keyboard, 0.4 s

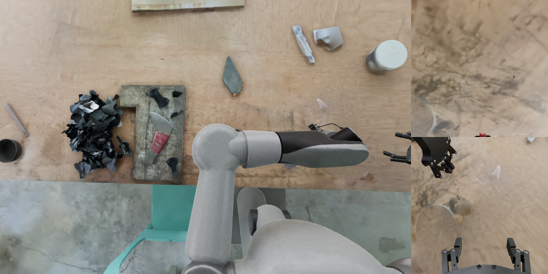R 594 721 1, -59 72 38, 57 3 82, 69. L 370 792 42, 21 97 15, -57 0 82, 7. Camera 855, -8 100 4, 100 8 0

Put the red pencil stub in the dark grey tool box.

L> a1 r8 x7
